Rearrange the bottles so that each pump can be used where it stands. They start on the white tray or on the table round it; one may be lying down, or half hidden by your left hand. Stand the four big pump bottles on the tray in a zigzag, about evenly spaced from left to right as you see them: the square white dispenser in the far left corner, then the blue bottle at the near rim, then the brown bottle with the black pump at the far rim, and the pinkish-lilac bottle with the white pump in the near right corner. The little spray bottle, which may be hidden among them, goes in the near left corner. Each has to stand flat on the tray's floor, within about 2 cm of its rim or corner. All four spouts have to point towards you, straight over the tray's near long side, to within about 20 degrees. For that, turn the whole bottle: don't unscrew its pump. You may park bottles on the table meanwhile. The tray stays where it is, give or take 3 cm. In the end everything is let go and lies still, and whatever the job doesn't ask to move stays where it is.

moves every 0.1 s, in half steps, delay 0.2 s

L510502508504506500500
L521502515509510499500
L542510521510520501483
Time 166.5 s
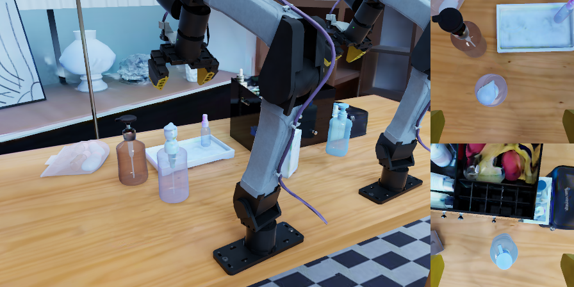C524 R596553523474587541585500553093 L479552451475587542587500550093

L561510526512530504483
L587510526518540506473
L601512529519546504481
L615520534519554504490
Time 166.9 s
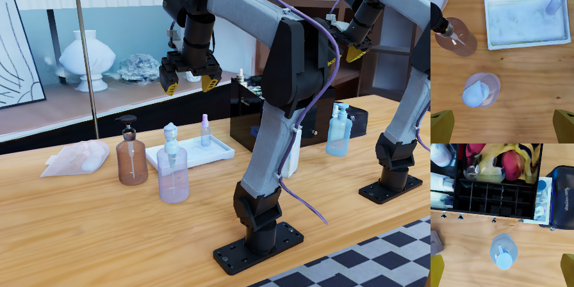C524 R596553523474587541585500553093 L485557454480588543591500542072

L623526539521558503500
L626528539520558502500
L626524539522558501500
L621520540524552497500
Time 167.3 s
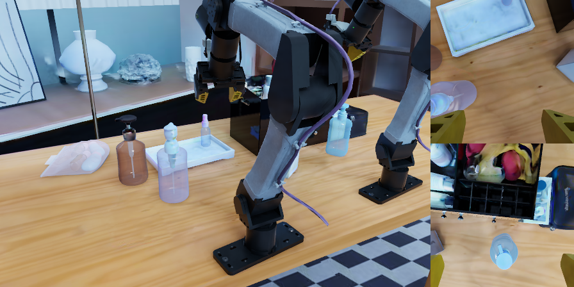C524 R596553523474587541585500553093 L504563457492586551599500515058

L619520539523548495500
L611528542518544491500
L605532548515540490500
L592530546514536492500
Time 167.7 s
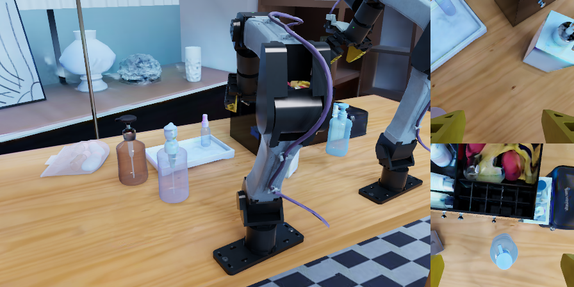C524 R596553523474587541585500553093 L526572462511584554598500480058

L588526547513532490500
L571518543513528490500
L562512539513524490500
L546504533514520492500
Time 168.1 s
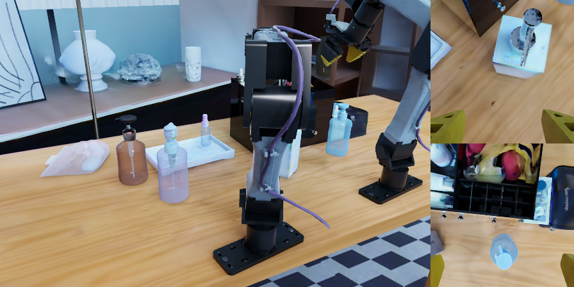C524 R596553523474587541585500553093 L539579467522582553593499463058

L539502525513520494500
L522492512510512496500
L508486505506506499500
L506486501
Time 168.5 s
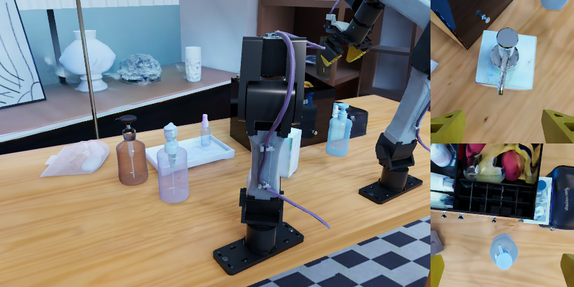C524 R596553523474587541585500553093 L544580470526580554590500457058

L506486501
L506486501503504498500
L506486501505504497500
L506486501505504497500
L506486501503504498500
L507488500503504498500
L507486500503504498500
L506486501503504498500
L506486501503504498500
L506486501503504498500
L506486501503504498500
L506486501505504497500
L512482511503506498500
L520478521503508498500
L519492526495506503500
L517510527486504508500
L516526530479502511500
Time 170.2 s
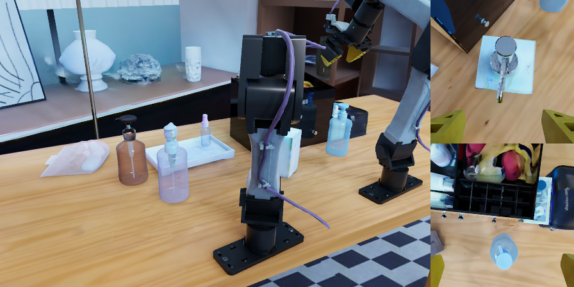C524 R596553523474587541585500553093 L545580472526580553590500456058

L515536535475498516500
L512534535476496515500
L509530530481496514500
L504524521484494512500
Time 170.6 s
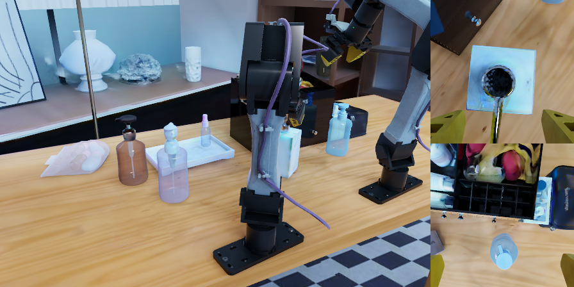C524 R596553523474587541585500553093 L548585477524587543588499453058

L503522517487494510500
L503516512488496507500
L501514509490496506500
L500506504494496506500
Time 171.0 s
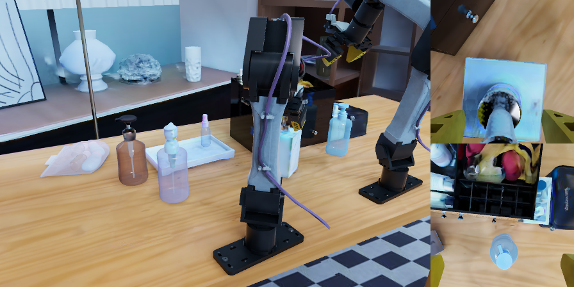C524 R596553523474587541585500553093 L550591482519592535589499454058

L498500501496496505500
L498500501499496503500
L498500504502496499500
L498500504
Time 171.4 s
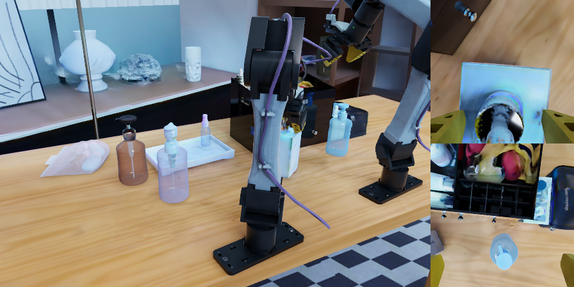C524 R596553523474587541585500553093 L551592482518592534589499454058

L498500504
L497500502
L497502502
hold
L498498501501498502460
L498494501503500501460
L498494501502500499462
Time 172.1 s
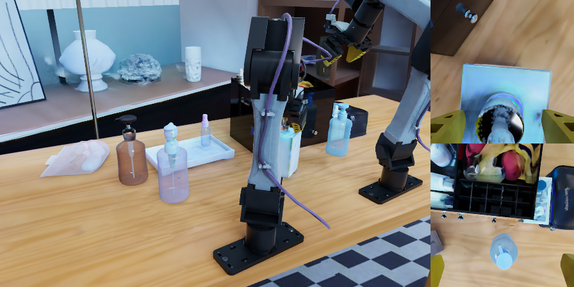C524 R596553523474587541585500553093 L551592483519592535589499454038

L498494501502500499470
L500494500502500499470
L500494500502500499470
L503482508508500497490
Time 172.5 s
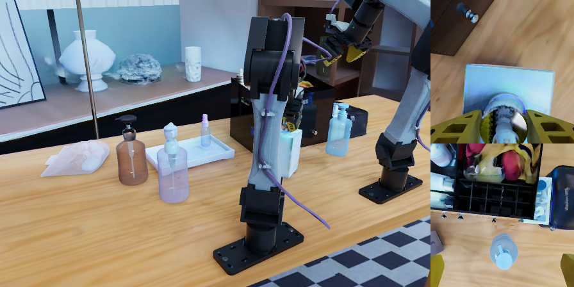C524 R596553523474587541585500553093 L550592483518592535589500454031

L505472516512500497490
L508460524517500494490
L510448531524500492490
L511438533525500491490
L514426534529502489490
L514412529526502489490
L515398524526502489490
L514390519524502490490
L511396510520502490490
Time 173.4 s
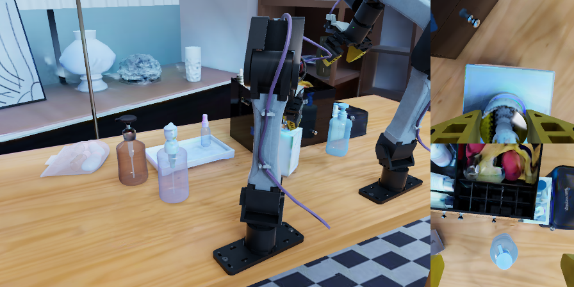C524 R596553523474587541585500553093 L551588485519590538589501454031

L507404500515502490490
L505410497514502492490
L501456490502502496490
L495500484492500503490
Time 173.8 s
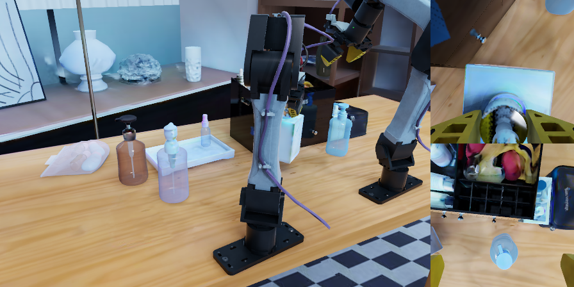C524 R596553523474587541585500553093 L551581486520589541589501454031

L496506486492500503490
L497502492
hold
L499496503
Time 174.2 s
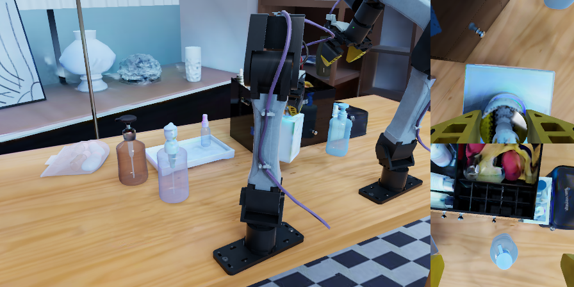C524 R596553523474587541585500553093 L551581484519591537589500454031

L500496504
L500496504
L500494504
L500494504
L500494504
L500494504
L500494504
L500494504
L499494503
L494480506502498499490
L490466506502496496490
L467460511503488498490
L447460517503480498490
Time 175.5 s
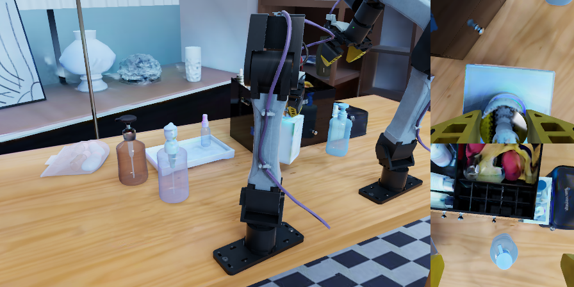C524 R596553523474587541585500553093 L550580484518592536589500454031

L417470518503470498490
L398478518502464499490
L384482522502458499490
L380480523503456498490
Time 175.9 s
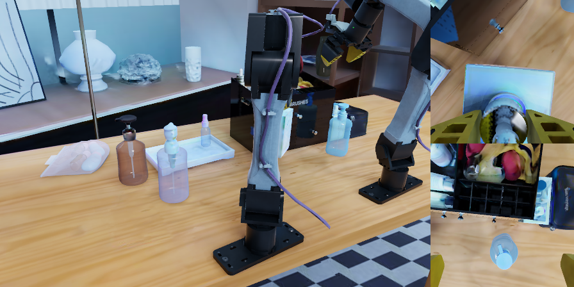C524 R596553523474587541585500553093 L539577486514591539594500467031

L378480527504454500490
L372480525504452502490
L372480525505452504490
L374478524505454504490
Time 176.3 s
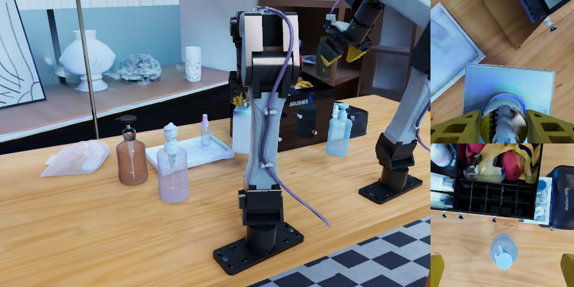C524 R596553523474587541585500553093 L518576490504591540600500491031

L376478523505454504490
L376478523506454501490
L376480523506454501490
L374482522504454502490
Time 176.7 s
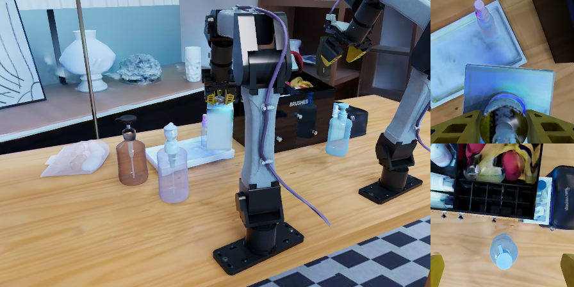C524 R596553523474587541585500553093 L498575494494591541599501515031

L374482522504454502490
L377482522504454502490
L386482517504456502490
L395484513502460503490
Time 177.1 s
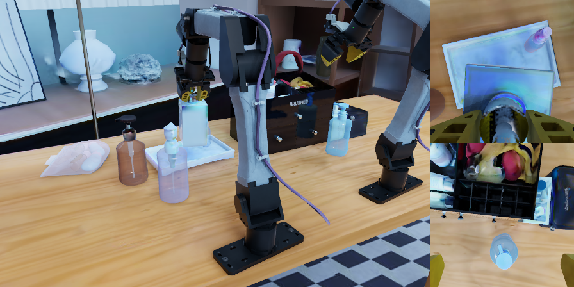C524 R596553523474587541585500553093 L480574497485591539594500534031

L414488509502464503490
L426490506502468503490
L440510509502476503490
L447526514506480506490
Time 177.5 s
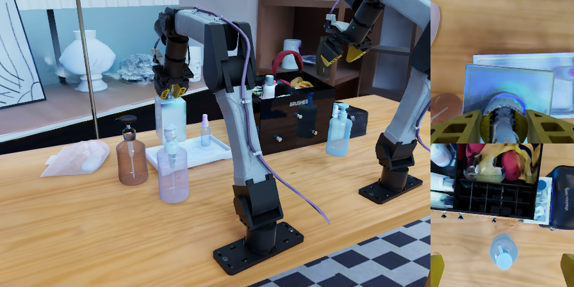C524 R596553523474587541585500553093 L464574501478590537586501551031

L463518509509486506490
L473504510514490510490
L479498508514492510490
L479490508515494512490
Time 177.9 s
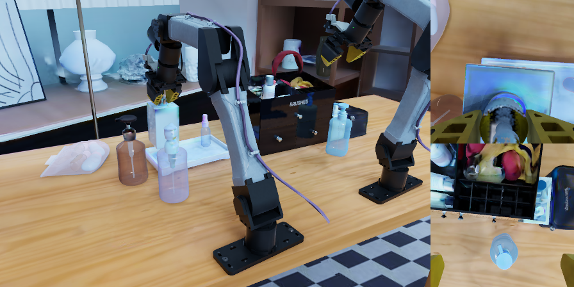C524 R596553523474587541585500553093 L459580502476591533582501557031

L479476508516494514490
L481466507517494513490
L494480501509498506490
L507500496501500497490
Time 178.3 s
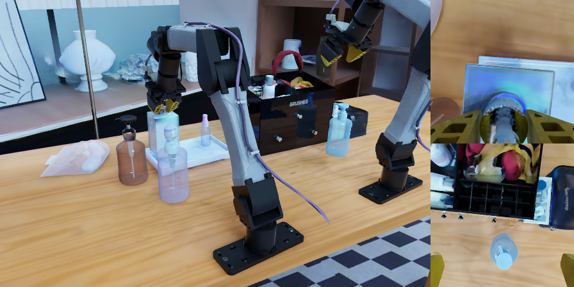C524 R596553523474587541585500553093 L459586502477592532582501557031

L507496493
L506494494
L506494494
L506494494
L506494494
L504494495
L504494495
L506494494
L506492494
L504492495
L504494495
L504492495
L504492495
L504492495
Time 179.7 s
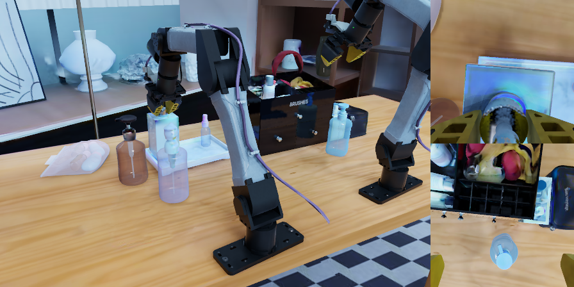C524 R596553523474587541585500553093 L459587502477592532582501558031

L494490499504498502490
L484488501507498503490
L480484503506500501490
L480480505506502499490
L472478520511502503490
L469480533516502507490
L482502523512504504490
L489518516507504500490
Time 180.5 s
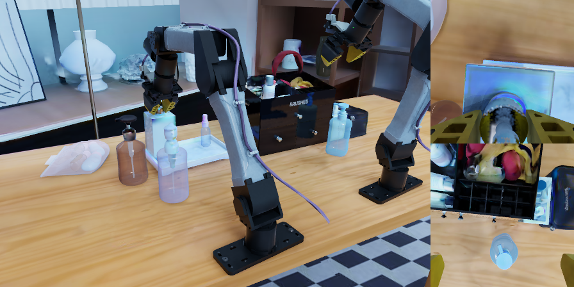C524 R596553523474587541585500553093 L456586503476591533581501558031

L492516514507504500490
L492510514507502500490
L495504508504502500490
L500504500499500498490
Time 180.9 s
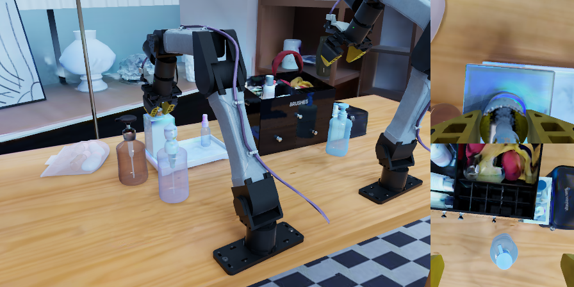C524 R596553523474587541585500553093 L456588503476591533582500558031

hold
hold
hold
hold
hold
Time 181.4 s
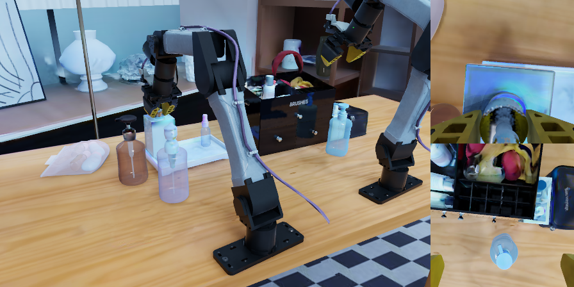C524 R596553523474587541585500553093 L456589503476592532582500558031

L499500503500500500527
L499500503500500500527
L499500503500500500523
L502508499
L502510496
L502510496
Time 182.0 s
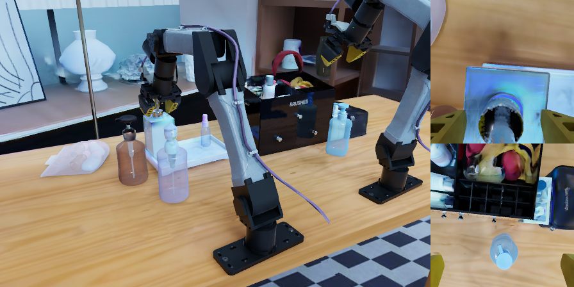C524 R596553523474587541585500553093 L455587504476591534582500558057

L502510499
L502510499495500496500
L502508499495500496500
L502512496495500496500
L507520489491500494500
L509522488491500494500
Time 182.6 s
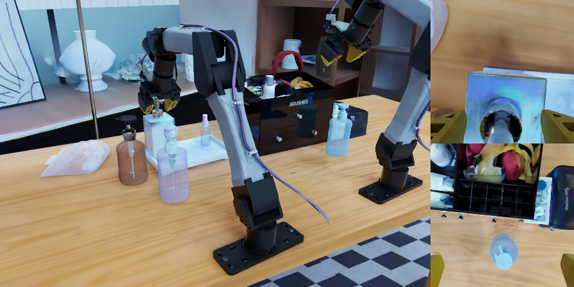C524 R596553523474587541585500553093 L455586505475590535582500558057

L509522488491500494500
L508522490491500494500
L507522489491502494500
L507522489491502494500
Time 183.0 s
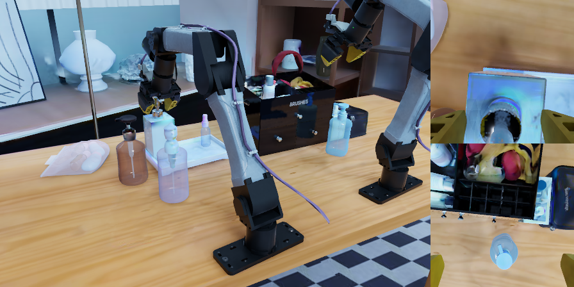C524 R596553523474587541585500553093 L455586505475590535582500558057

L508520490492500495500
L506520491492500495500
L506520491492500495500
L506520491492500495500
L506520491492500495500
L506520491492500495500
L506518491492500495500
L505514492495500496500
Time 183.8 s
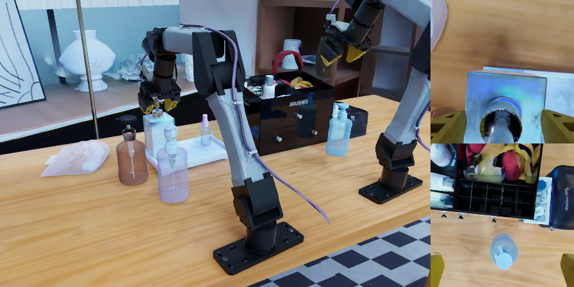C524 R596553523474587541585500553093 L455586505475591534582500558057

L504508495
L502504496
L502504496
L502504496
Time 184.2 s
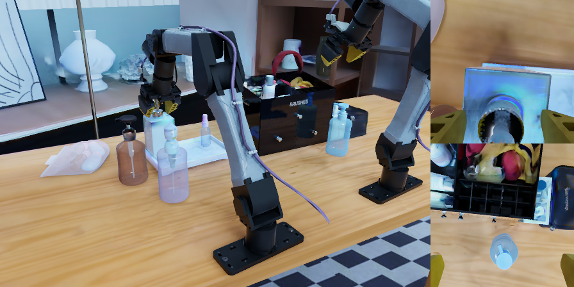C524 R596553523474587541585500553093 L455588504477592532582500558057

L502504496
L502504496
L502504496
L502504496
L502504496
L502504496
L503504498
L502494496503500501500
L502486496505500504500
L505476490510500508500
L509456488516500511500
L515444479521500515500
L517430475526500519500
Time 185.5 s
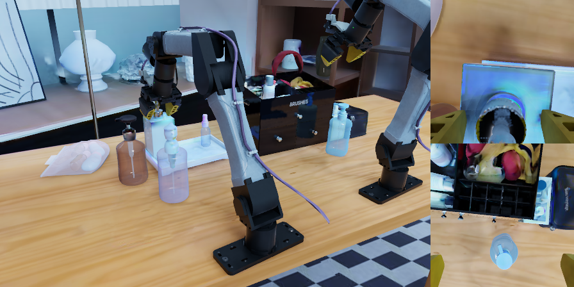C524 R596553523474587541585500553093 L456589502477592532582500558057

L520418478533502522500
L521408485537502526500
L513420483537498529500
L507442477534496528500
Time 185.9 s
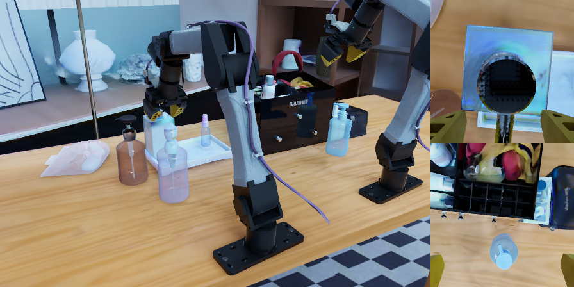C524 R596553523474587541585500553093 L461587495475590536581500558057

L512468478531494528500
L516484483533494527500
L526488500537496529500
L536486520543498532500
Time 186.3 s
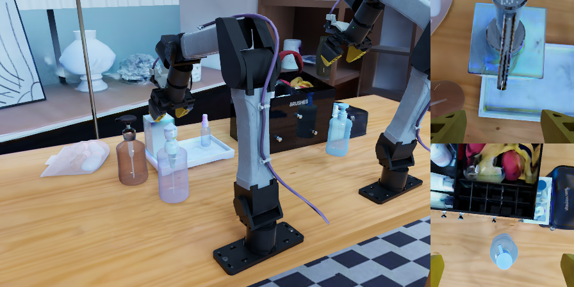C524 R596553523474587541585500553093 L466588487469584543581500558057

L545482545549504533500
L546478563554506534500
L543486577553508533500
L540492583551508529500
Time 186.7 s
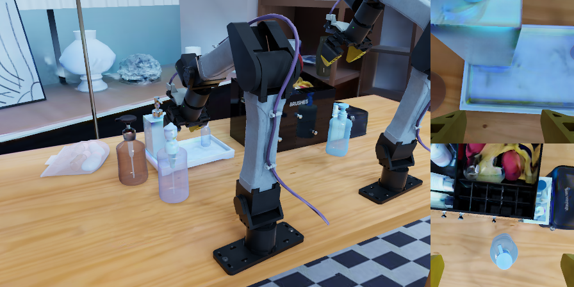C524 R596553523474587541585500553093 L478597487466577553585501553057

L536484588553508528500
L534482589552508527500
L531484580549506522500
L529478574548504520500
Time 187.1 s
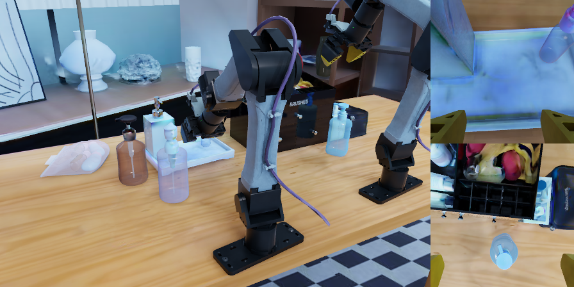C524 R596553523474587541585500553093 L488605496466566567589501545057

L522468566544502517500
L519464561543502516500
L515464550539500513500
L512466542533500512500
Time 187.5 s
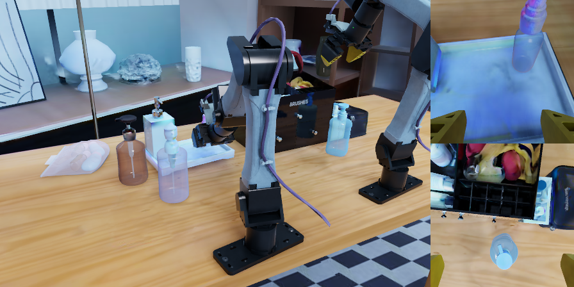C524 R596553523474587541585500553093 L494609504467556576592501539057

L507466534530498510500
L504464528527498509500
L500460519521498508500
L500460514513500506500
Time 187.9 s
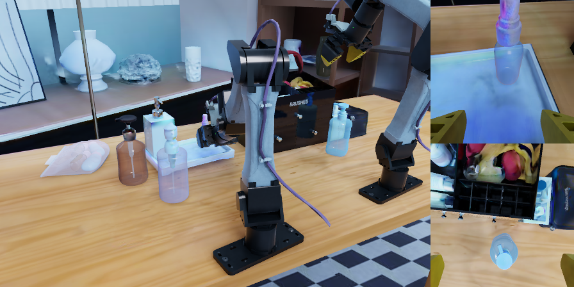C524 R596553523474587541585500553093 L497609508468549581593500537057

L498462513513500506500
L498462513513500506500
L498462513513500506500
L498462513513500506500
L498462513513500506500
L498462513512498504500
L497464511512498504500
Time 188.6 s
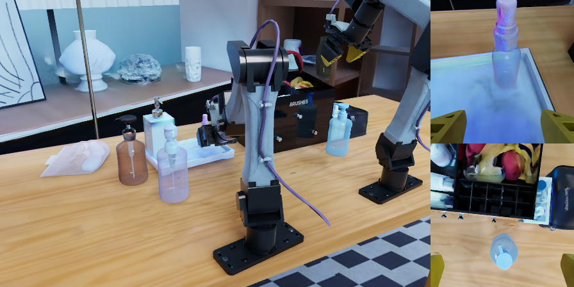C524 R596553523474587541585500553093 L497609509468548582593500537057

L499466510511498503500
L499468510511498503500
L498468508511498503500
L498468508511498503500
L498468508509498504500
L498470508509498504500
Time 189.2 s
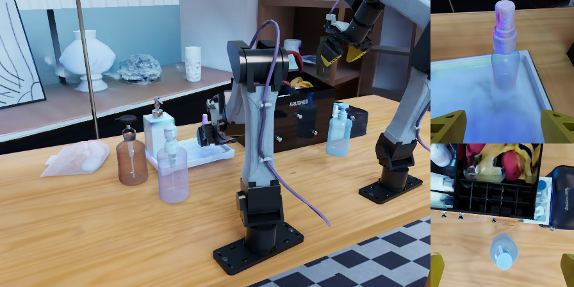C524 R596553523474587541585500553093 L497608509468547582593500537057

L498470508509498504500
L498470508509498504500
L498470508509498504500
L498470508509498504500
L498470508509498504500
L497474507508498502500
L496484505
L498490504
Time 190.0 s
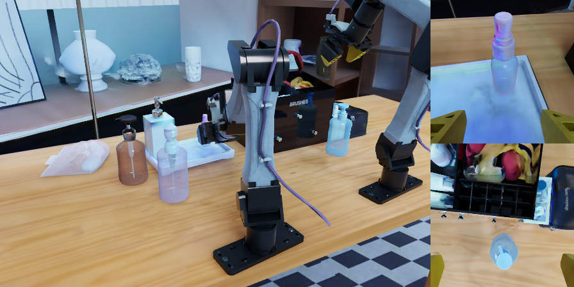C524 R596553523474587541585500553093 L497606510467544583593500537057

L498492504
L498494504
L498494504
L498494504
L498494504
L498494504
L498494504
L498494501
L498496501
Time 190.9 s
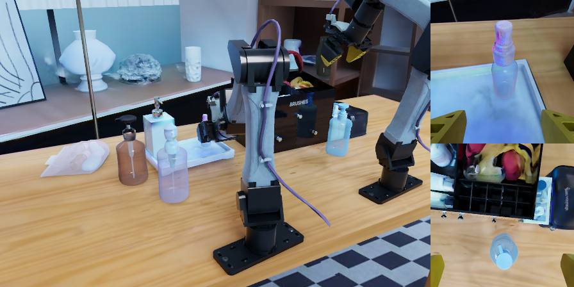C524 R596553523474587541585500553093 L497605510467543584593500537057

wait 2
L495494515504500500500
L492492529507500500500
L485502544507500500500
L481528552502502499500
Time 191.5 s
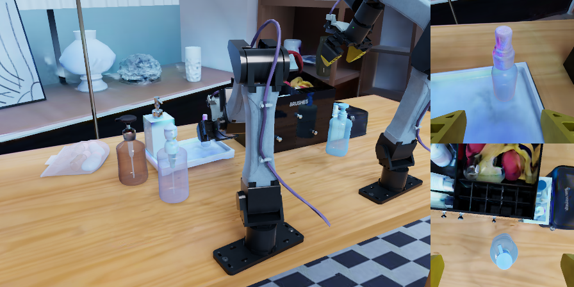C524 R596553523474587541585500553093 L496602512466540585593500537057

L480558550493502497500
L477570547491502496500
L478562540491502496500
L480554536493504497500
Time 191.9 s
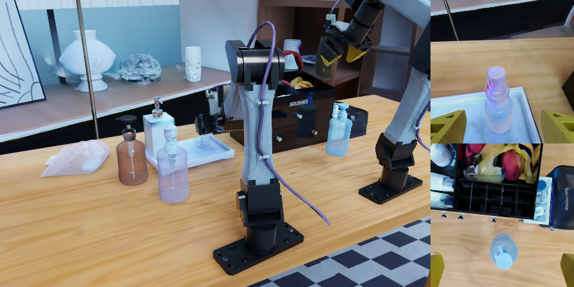C524 R596553523474587541585500553093 L494602521465537586593499538057

L485548526493504497500
L490548518493506497500
L496548509491506496500
L498546504491506496500
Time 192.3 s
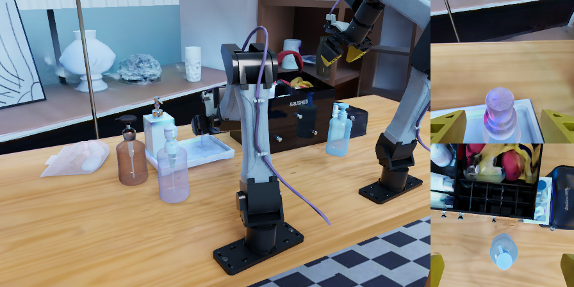C524 R596553523474587541585500553093 L491604526464536586592499539057

L503552493488504496500
L504560483483504496500
L504560483483504496500
L504560483483504496500
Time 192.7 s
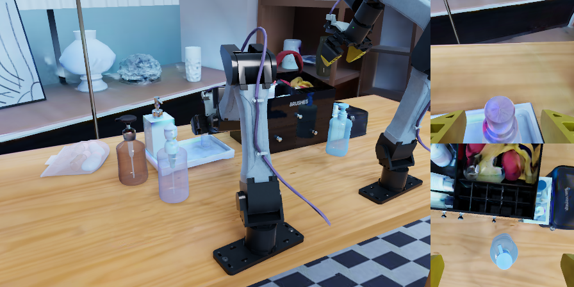C524 R596553523474587541585500553093 L491604527464536586592499538057

L504560483483504496500
L504560483482504494500
L505558485482504494500
L505554485485502495500
L503544486488502496500
L503542486488502496500
L503540486488502496500
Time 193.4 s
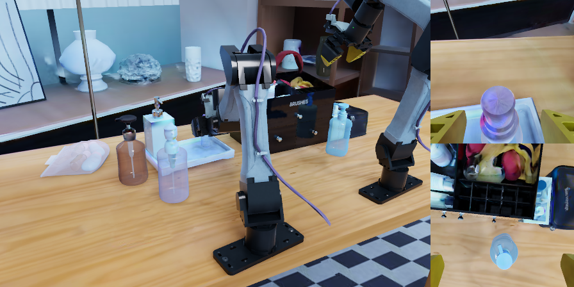C524 R596553523474587541585500553093 L491606527465538586592500538057

L503540486488502496500
L503540486488502496500
L503540486488502496500
L503540486488502496500
L503536489491502496500
L502526492493502497500
L500512496
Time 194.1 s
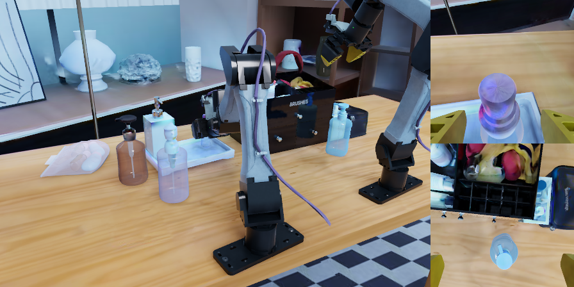C524 R596553523474587541585500553093 L491610525466541584593500538057

hold
hold
hold
L498498501500500500460
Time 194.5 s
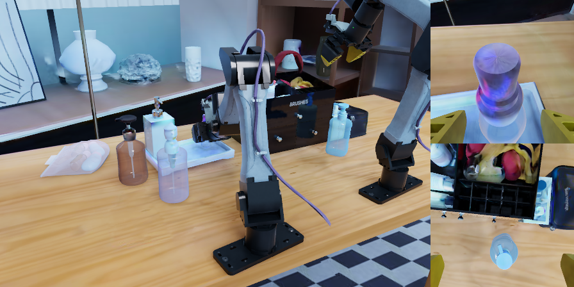C524 R596553523474587541585500553093 L491612525466543584593500537057

L498498501500500500460
L498498501500500500463
L498498501500500500476
L498498501500500500476
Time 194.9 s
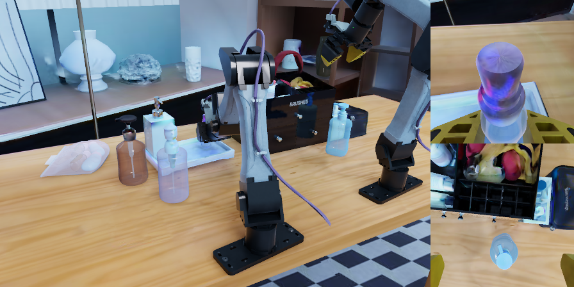C524 R596553523474587541585500553093 L491612525466543584593500537024

L498498501500500500477
L498478504503500501490
L498458508
L497444507
L497430507
L499424506506498501490
L499418510511498503490
